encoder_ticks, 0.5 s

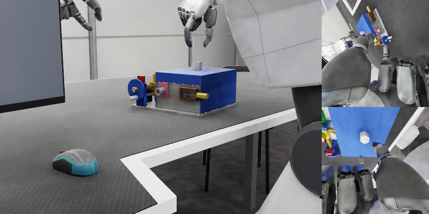R joints 131 -36 -49 110 -97 -2 18, 361 -55 202, 2 0 -100, -42 -91 -1, 40, tips -55 -72 197, -51 -121 197, -28 -79 94, -8 -80 88, 11 -86 81. L joints 156 -41 -97 90 -37 18 29, 412 305 264, -43 -50 -75, 87 0 -49, 33, tips -50 78 191, -49 121 192, -26 85 90, -5 87 85, 13 92 75. Camera -397 926 251, 67 -72 -20, -73 -68 0
3540,1638,1495,3304,948,2027,2250,40,-55,-72,197,-51,-121,197,-28,-79,94,-8,-80,88,11,-86,81,3828,1580,940,3077,1625,2256,2374,33,-50,78,191,-49,121,192,-26,85,90,-5,87,85,13,92,75

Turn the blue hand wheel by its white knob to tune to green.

3535,1618,1500,3255,1023,2093,2245,43,-54,-72,197,-51,-120,197,-28,-79,94,-8,-80,88,11,-86,81,3828,1580,940,3077,1625,2256,2374,36,-50,79,191,-49,121,192,-26,85,90,-5,87,85,13,92,75
